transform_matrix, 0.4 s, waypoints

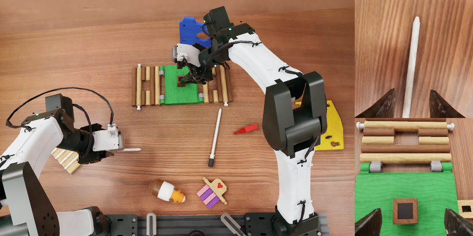R 447 11 72, 2 66 -75, 100 0 3, 59. L 218 236 42, 2 -39 -92, -100 -8 1, 35. Camera 50 10 786, 33 3 -94, -1 -100 -4
right matrix: -0.023 0.999 0.023 0.447 0.752 0.002 0.659 0.011 0.658 0.032 -0.752 0.072; gripper: 0.059
left matrix: 0.082 -0.996 0.021 0.218 -0.916 -0.084 -0.391 0.236 0.392 0.013 -0.920 0.042; gripper: 0.035

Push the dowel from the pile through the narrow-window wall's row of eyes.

right matrix: -0.018 1.000 -0.009 0.437 0.747 0.019 0.665 0.017 0.665 0.005 -0.747 0.065; gripper: 0.058
left matrix: 0.079 -0.996 0.030 0.217 -0.915 -0.084 -0.395 0.235 0.397 0.004 -0.918 0.044
